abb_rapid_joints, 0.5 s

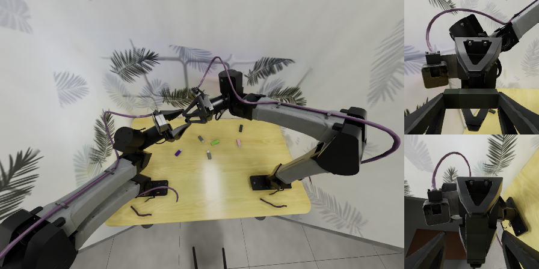R joints 43 95 73 2 -66 57, 209 92 313, -33 93 -14, 29 -4 -96, 59. L joints -22 50 14 56 43 0, 209 104 309, 39 -89 25, -87 -44 -22, 54. Camera -46 61 645, 48 -5 -88, -5 -100 3
T_ROB_R: MoveAbsJ [42.7,94.9,73.0,1.8,-65.5,56.8], vmax, fine, tool0;
T_ROB_R: g_MoveTo 58.7;
T_ROB_L: MoveAbsJ [-21.7,50.5,14.3,56.0,42.7,-0.5], vmax, fine, tool0;
T_ROB_L: g_MoveTo 53.8;

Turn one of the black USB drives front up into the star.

T_ROB_R: MoveAbsJ [42.0,95.5,72.7,2.0,-66.9,57.6], vmax, fine, tool0;
T_ROB_R: g_MoveTo 58.2;
T_ROB_L: MoveAbsJ [-21.6,49.4,14.5,57.9,43.5,0.0], vmax, fine, tool0;
T_ROB_L: g_MoveTo 47.3;
